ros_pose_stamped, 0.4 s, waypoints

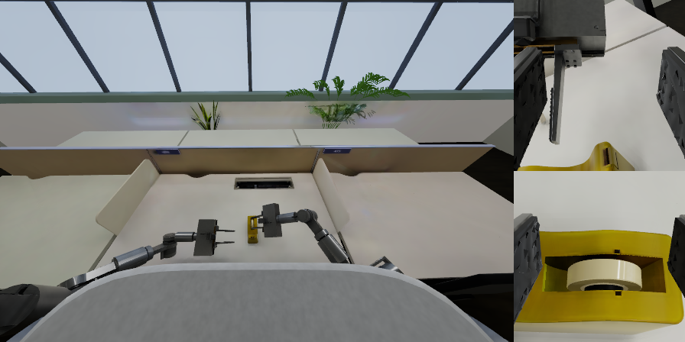R 475 15 106, 24 72 -65, 92 4 38, 51. L 370 126 165, 0 -100 0, -92 0 -39, 44. Base. Camera 59 0 903, 74 0 -68, 0 -100 0
right_pose: {position: {x: 0.4750, y: 0.0145, z: 0.1056}, orientation: {x: -0.572, y: -0.706, z: -0.391, w: 0.149}}
right_gripper: {position: 0.0506}
left_pose: {position: {x: 0.3697, y: 0.1257, z: 0.1651}, orientation: {x: 0.391, y: -0.590, z: 0.590, w: 0.389}}
left_gripper: {position: 0.0439}
base: {forward: 0.0000, left: 0.0000, turn_left: 0.000}

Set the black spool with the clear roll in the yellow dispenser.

right_pose: {position: {x: 0.4595, y: -0.0118, z: 0.1439}, orientation: {x: -0.572, y: -0.706, z: -0.390, w: 0.148}}
right_gripper: {position: 0.0496}
left_pose: {position: {x: 0.3700, y: 0.1255, z: 0.1648}, orientation: {x: 0.391, y: -0.591, z: 0.590, w: 0.388}}
left_gripper: {position: 0.0435}
